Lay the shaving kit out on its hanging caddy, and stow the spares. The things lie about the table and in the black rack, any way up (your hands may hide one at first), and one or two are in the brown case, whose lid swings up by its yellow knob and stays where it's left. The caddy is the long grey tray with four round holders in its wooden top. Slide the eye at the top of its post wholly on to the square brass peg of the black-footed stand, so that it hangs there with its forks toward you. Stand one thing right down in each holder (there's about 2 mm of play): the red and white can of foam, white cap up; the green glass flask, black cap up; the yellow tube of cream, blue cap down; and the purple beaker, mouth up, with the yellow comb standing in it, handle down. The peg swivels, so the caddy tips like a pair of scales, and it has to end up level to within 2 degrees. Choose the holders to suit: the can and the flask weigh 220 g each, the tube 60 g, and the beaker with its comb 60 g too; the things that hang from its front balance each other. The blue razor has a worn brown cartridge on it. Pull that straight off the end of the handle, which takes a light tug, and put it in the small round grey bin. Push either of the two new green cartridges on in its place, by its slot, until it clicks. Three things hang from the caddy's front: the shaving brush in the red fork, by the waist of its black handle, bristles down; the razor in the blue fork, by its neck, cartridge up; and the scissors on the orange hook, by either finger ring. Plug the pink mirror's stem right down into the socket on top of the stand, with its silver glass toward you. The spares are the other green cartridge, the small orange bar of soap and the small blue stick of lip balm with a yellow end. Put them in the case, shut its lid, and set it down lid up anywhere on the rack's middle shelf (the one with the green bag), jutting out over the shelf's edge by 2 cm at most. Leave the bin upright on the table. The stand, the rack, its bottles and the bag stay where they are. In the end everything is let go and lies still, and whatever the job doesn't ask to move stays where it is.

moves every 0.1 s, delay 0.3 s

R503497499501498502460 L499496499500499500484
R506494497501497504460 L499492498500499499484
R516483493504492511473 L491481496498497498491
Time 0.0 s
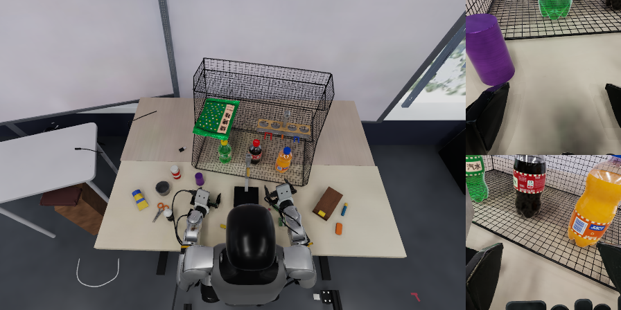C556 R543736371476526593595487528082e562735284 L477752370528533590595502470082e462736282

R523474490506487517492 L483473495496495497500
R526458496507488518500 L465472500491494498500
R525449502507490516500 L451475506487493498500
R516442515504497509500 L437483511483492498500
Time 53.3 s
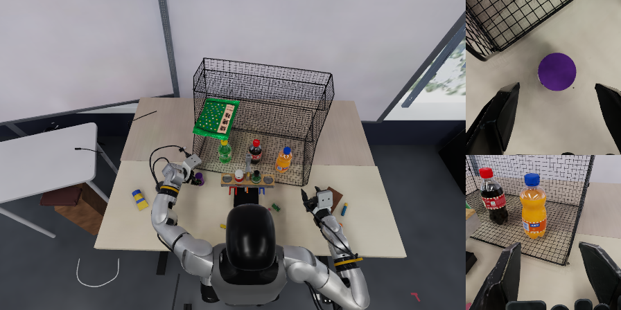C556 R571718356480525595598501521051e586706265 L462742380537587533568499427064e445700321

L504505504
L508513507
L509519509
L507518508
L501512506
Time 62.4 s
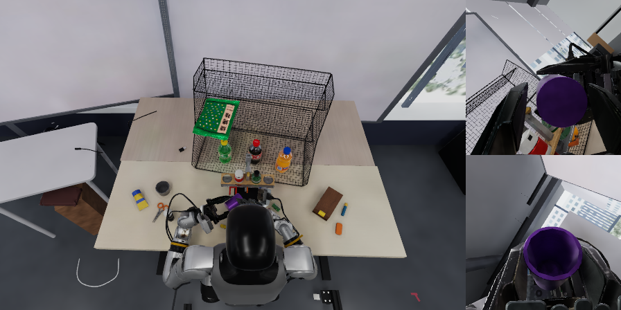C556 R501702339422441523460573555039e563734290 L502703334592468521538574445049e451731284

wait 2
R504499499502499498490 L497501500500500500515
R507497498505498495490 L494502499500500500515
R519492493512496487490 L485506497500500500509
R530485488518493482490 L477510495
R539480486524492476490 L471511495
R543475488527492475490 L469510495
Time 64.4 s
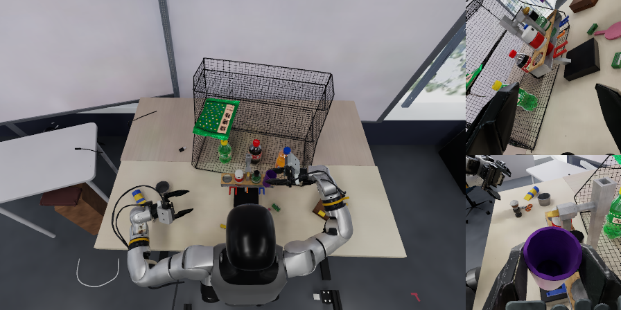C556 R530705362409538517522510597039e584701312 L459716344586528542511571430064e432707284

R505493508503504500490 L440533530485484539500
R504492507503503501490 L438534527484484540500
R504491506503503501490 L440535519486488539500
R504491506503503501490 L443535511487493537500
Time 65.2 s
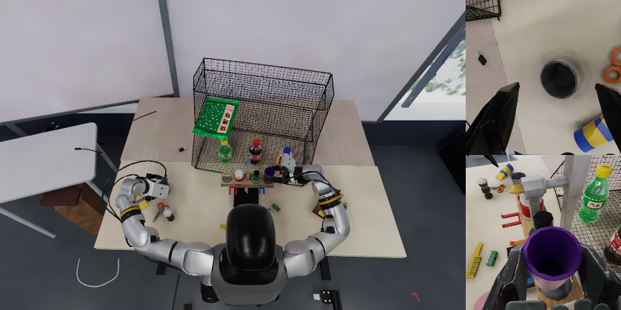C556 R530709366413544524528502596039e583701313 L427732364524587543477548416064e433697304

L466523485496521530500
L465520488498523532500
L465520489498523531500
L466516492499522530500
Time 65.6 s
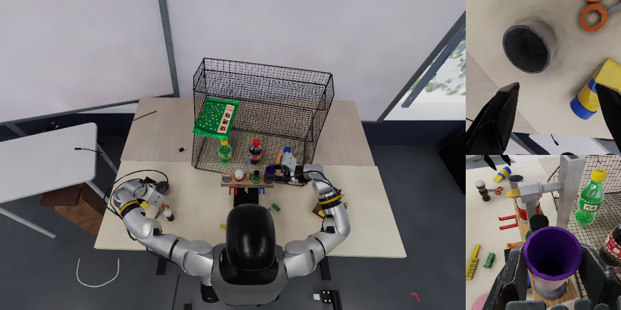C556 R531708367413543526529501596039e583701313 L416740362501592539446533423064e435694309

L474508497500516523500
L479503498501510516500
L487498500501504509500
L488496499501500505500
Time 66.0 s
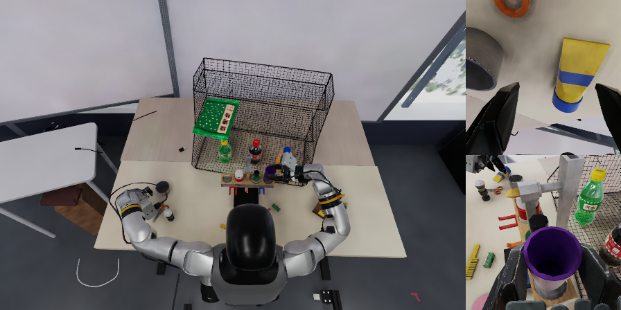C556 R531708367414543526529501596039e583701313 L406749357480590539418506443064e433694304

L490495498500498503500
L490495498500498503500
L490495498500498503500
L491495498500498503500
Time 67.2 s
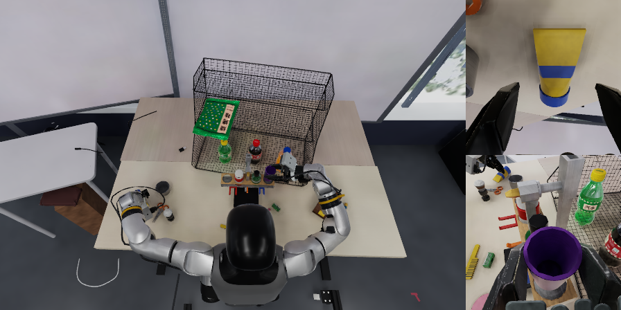C556 R531708367414543526529501596039e583701313 L402748357475588540416500446064e432694303

R500503500
R500506500
R500509500
R500510500
R499510499
R499509499
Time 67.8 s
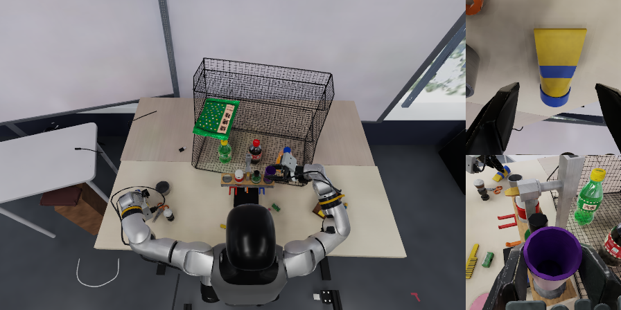C556 R531709367414543526529500596039e584701313 L403748357475588541416501446064e432694303

R499509499
R499509499499500499490
R499510499
R497512500
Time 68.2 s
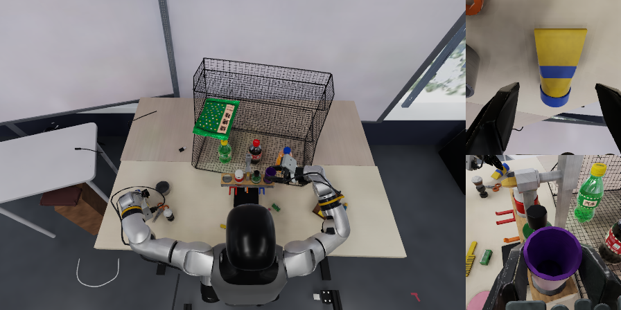C556 R532711367414543526529500596039e584703312 L403748357475588541416501446064e433694303

R495514499499499499490
R494516499
R495519499499500500490
R495516499
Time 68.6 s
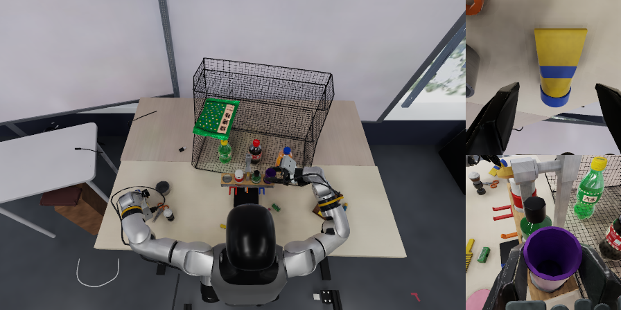C556 R531714367414544526529500596039e583704312 L403748357475588541416501446064e433694303

R496511499
R497506499
R497504498
R498504498
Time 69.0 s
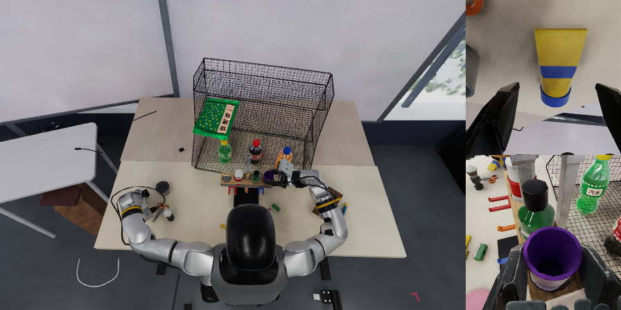C556 R531719368415545527530500595039e583706311 L403748357475588541416501446064e433694303

R498503498
R498503498
R498502498
R498502499
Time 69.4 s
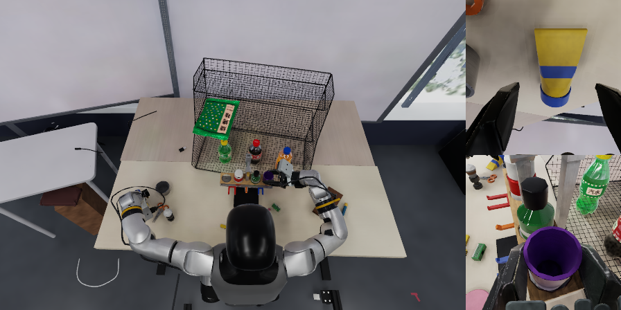C556 R530719368415545527530500595039e583706311 L403748357475588541416501446064e433694303

hold
hold
hold
hold
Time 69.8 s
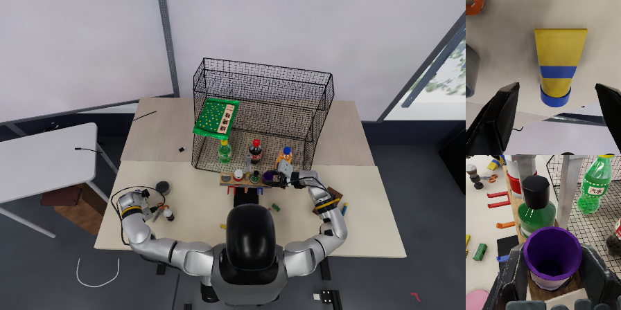C556 R530720367414544526530501595039e583707311 L403748357475588541416501446064e433694303

R500500500500500501516
R500500500500500501516
R500499500500500501514
hold
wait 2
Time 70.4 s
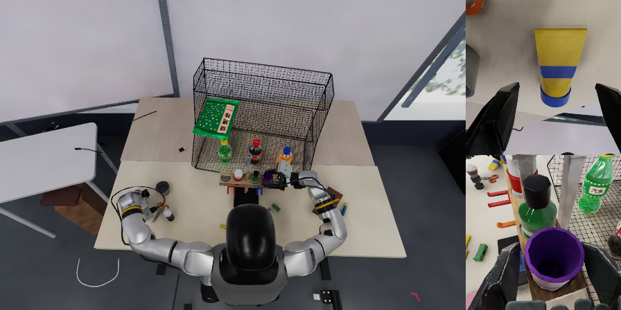C556 R530720367414544526530501596054e583707311 L403748357475588541416501446064e433694303

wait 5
L498503502501500501500
L496506504
L492514509
L489521510
L487520505
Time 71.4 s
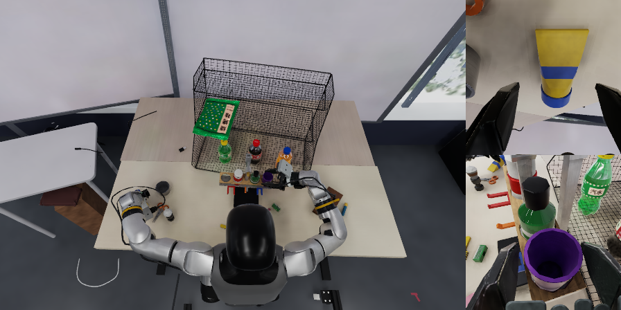C556 R530720367414544526530501595054e583707311 L403749358475588541415501447064e433695304

L486516497498498503500
L489508494498498503500
L494504496
L497502497
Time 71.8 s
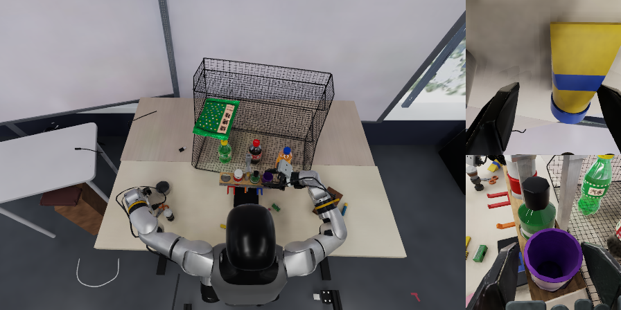C556 R530720367414544526530501595054e583707311 L401755363476587543416503446064e437698311

L499502498
L499501499
hold
hold
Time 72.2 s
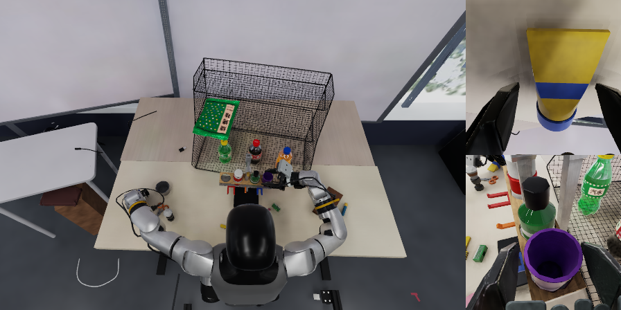C556 R530720367414544526530501595054e583707311 L399756362474587542416502445064e438699313

L500501500499501501460
L500500500500500500460
L500500500500500500460
L500500500500500500466
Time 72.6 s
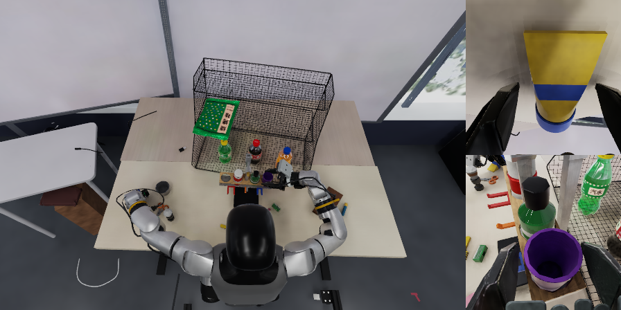C556 R530720367414544526530501595054e583707311 L399756362474587542416501446051e438699313

L499500500500500500466
L500500500500500500466
hold
hold
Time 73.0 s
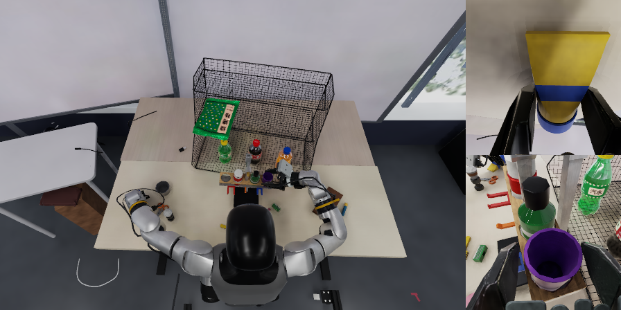C556 R530720367414544527530501595054e583707311 L399756362474587542416501446034e438699313

hold
hold
R501498500 L499497499
R502495499 L499494499
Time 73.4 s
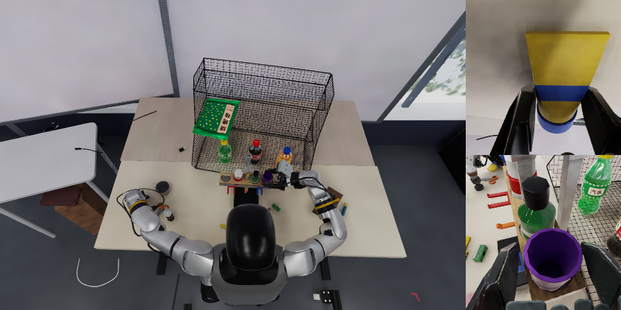C556 R530720367414544527530501595054e583707311 L399756362474587542416500446034e438698313

R505485498 L500484500
R507476497 L501476501
R508471496 L503470502
R508471496 L506470504
R512478497498504502500 L512474506503499494490
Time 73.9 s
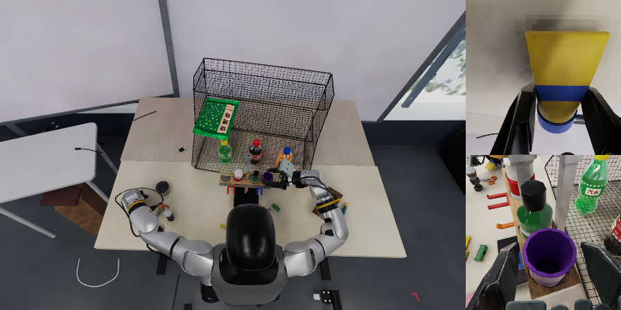C556 R532717367415544527531501595054e583705311 L398753361473587541416499446034e437697312

R516485499497509503500 L516477507504498491490
R526495501495518506500 L529477512507495485490
R534500503494525508500 L538474516509494480490
R540503505495531509500 L547471521512493476490
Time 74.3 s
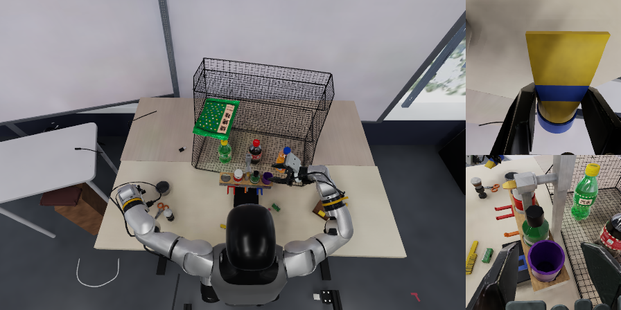C556 R536708367415544529533502594054e585701310 L400743362474587542417502445034e435692310

R541501506497534508500 L549470522513493474490
R533500504505533501500 L552466525515493473490
R526500503511532494500 L554462527516493472490
R517500501518530486500 L559457528516491468490e496502490
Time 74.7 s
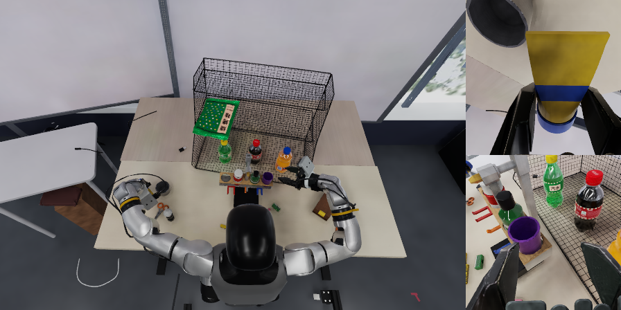C556 R548711367424541551560514579054e589702301 L411736366488588547425522438034e435691309

R513501500521529482500 L563454528516490465490e496501491
R512503498523529478500e487531479 L562451521510489462490
R513504497523529478500e485530481 L559451515504488460490
R517512487520530483500 L555444510500488458490
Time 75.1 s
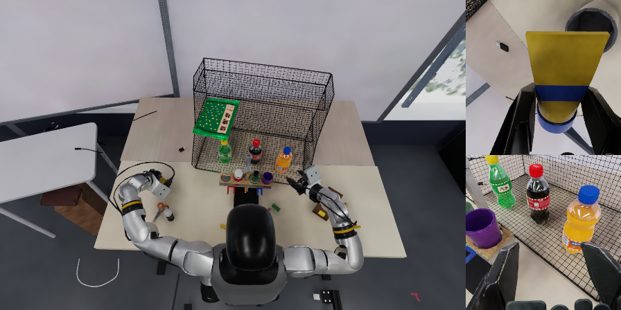C556 R557715368458538582588497547054e589710289 L429724375510578562447556437034e433693306

R520520478518530488500 L553444506497489457490
R524526467517531498500 L552452501494491458490
R525529460516530505500 L551461498492492459490
R526532454516529509500 L554478492488495460490
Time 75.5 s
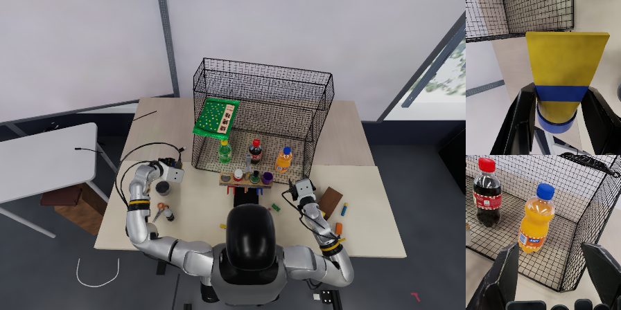C556 R564720364498522598596472508054e582719278 L447708379532569565487572431034e433693306

R526534453515529510500 L556490489486498460490
R523533454515527510500 L557500486484500460490
R521534455514525511500 L556504485483501460490
R515527465510519508500 L555505484483501461490
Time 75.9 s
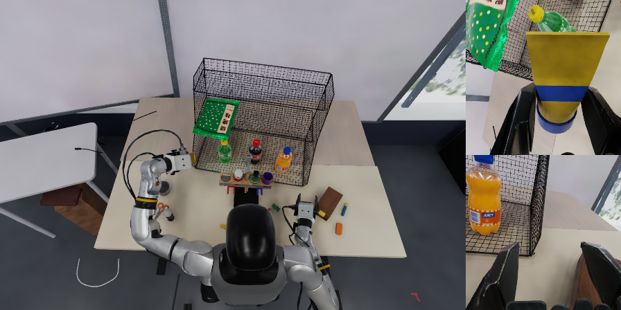C556 R576732350536507593592482465054e569725262 L465702378556557560525558422034e435695308

R509521473507513507500 L554504484484501461490
R501512485503506504500 L550502485486501464490
R497506491501502502500 L545500486487501467490
R495503496 L531496491492501477490
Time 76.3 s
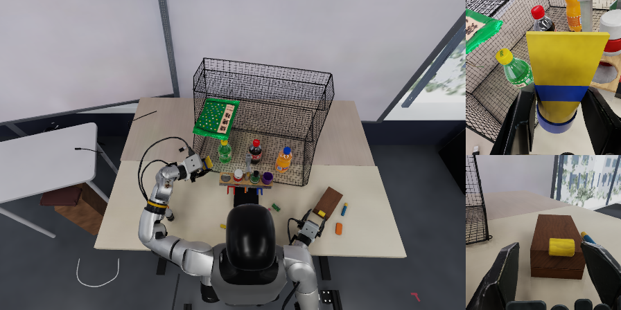C556 R585741338560500580580498440054e558727257 L484708373578538549544522413034e438705309

R494503497 L520494494496501485490
R494503497 L509492497500501493490
R493502497 L505492497501501496490
R494502498 L502492498502501498490
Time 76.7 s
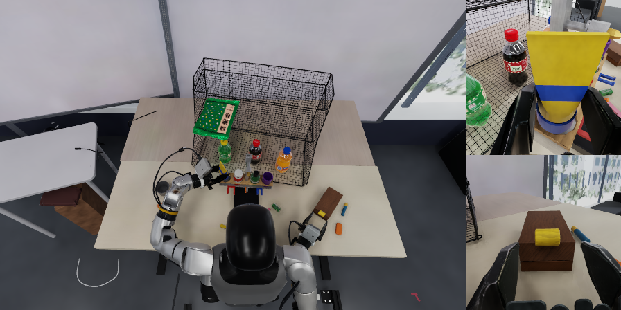C556 R586743336562499579579500438054e557727257 L495710370586521546548496412034e442715309

R496500499 L502492499502501498490
R498500500 L502492499503501498490
L501492499503501498490
L501492499502500498490
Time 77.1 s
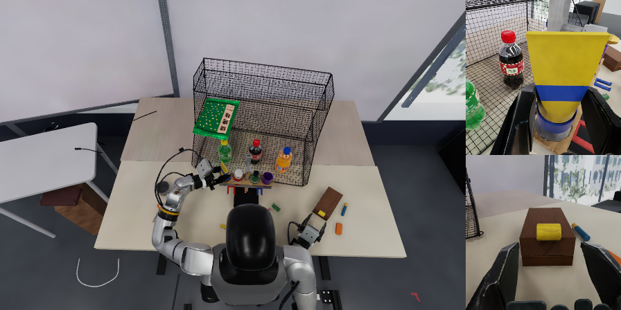C556 R584743336561500579579500439054e557727256 L496710369587520545547494412034e442716309

L502495499
L502497499
L501499500
hold
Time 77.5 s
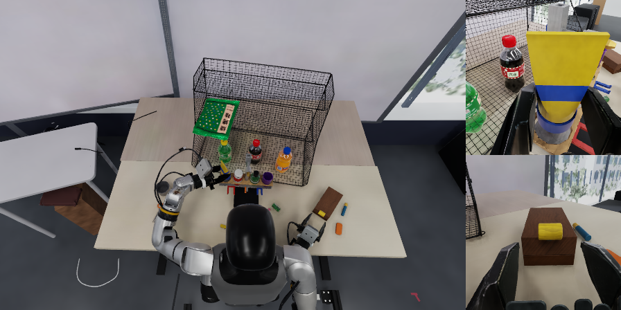C556 R584743336561500579579500439054e556727256 L496708369587518546547495412034e442716309

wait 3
L500501500
L500503500501500499490
L501506500
L501509501
L499510502501500500490
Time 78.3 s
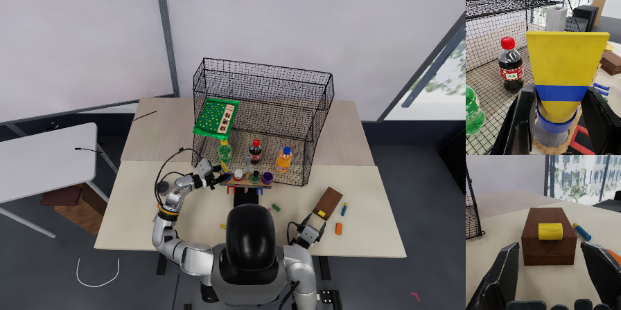C556 R584743336561500579579500439054e556727256 L497708369588517545547495412034e443716309

L498511501
L498510501
L498510501
L498510501
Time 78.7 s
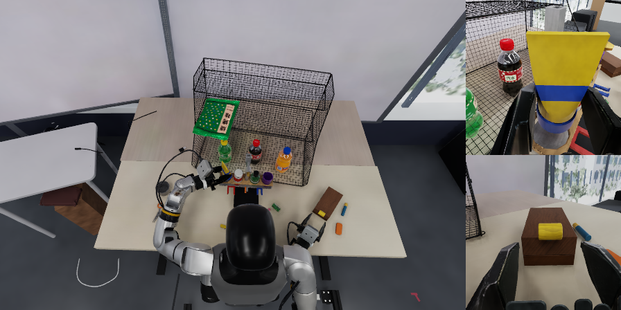C556 R584743336561500579579500439054e556727256 L497709369588514545546495412034e443717308

L497510500
L499510500500499503490
L500511500500499505490
L502513500500500506490
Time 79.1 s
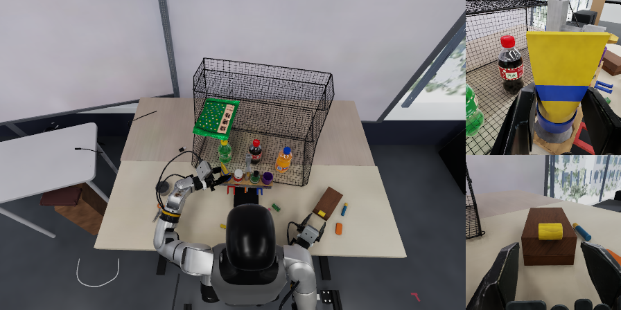C556 R584743336561500579579500439054e556727256 L497711369588514545546495412034e443718307

L504516499500500506490
L504519499500500505490
L504520500500500504490
L503517499500500503490
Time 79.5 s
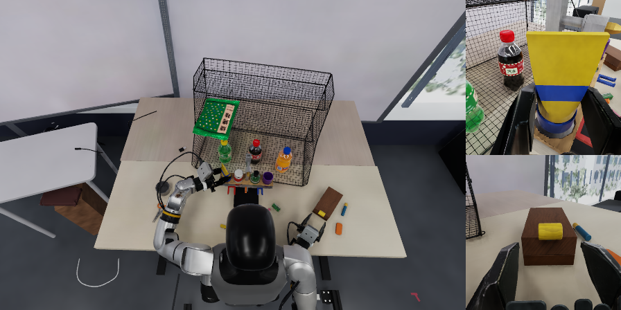C556 R584743336561500579579500439054e556727256 L497714369587517545547497412034e444718307

L501513500
L500509500
L500506500
L500505499
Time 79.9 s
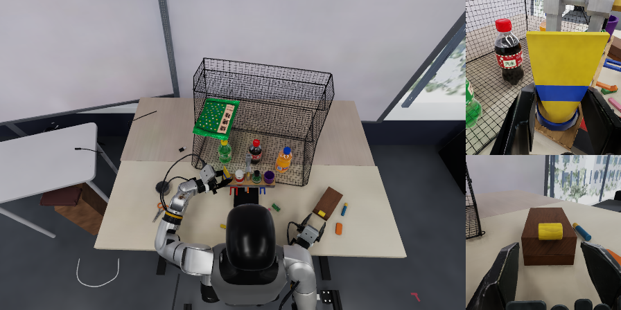C556 R584743336561500579579500439054e556727256 L498718369587519546547499412034e444720306

L500504499
L500504499
L501503499
L500502499
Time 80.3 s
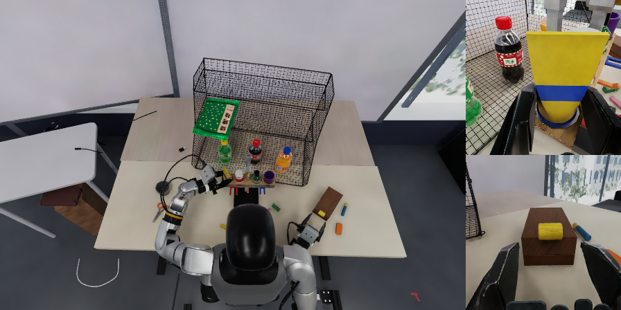C556 R584743336561500579579500439054e556727256 L498719369587520546547499412034e444720306

hold
hold
hold
hold
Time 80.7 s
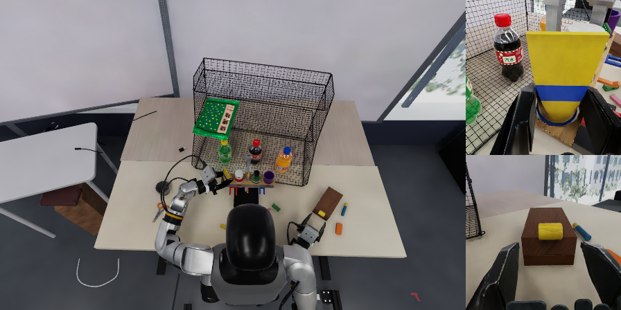C556 R584743336561500579579500439054e556727256 L498720369586520546547499412034e444720306

L500501500499500500516
L500501500499500500516
L500501500499500500514
hold
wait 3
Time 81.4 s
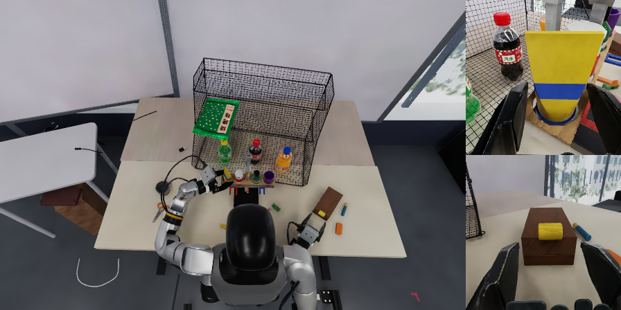C556 R584743336561500579579500439054e556727256 L498720369586521546547499412049e444720306

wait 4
R503500503500500500482
R505500506500500500482
R512500513500500500489
R517501517
R517502515
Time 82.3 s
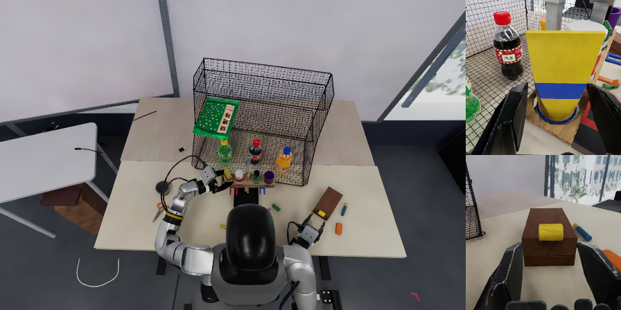C556 R584743337561500579579501439038e557727257 L498720369586521546547499412049e444720306

R513503510
R508503504
R504502502
R503501500
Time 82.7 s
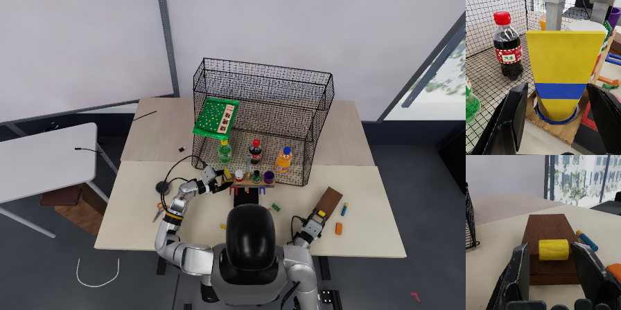C556 R589743342562500579579501438036e559729261 L498720369586521546547499412049e444720306

R502500501
R502500501
R502500501
hold
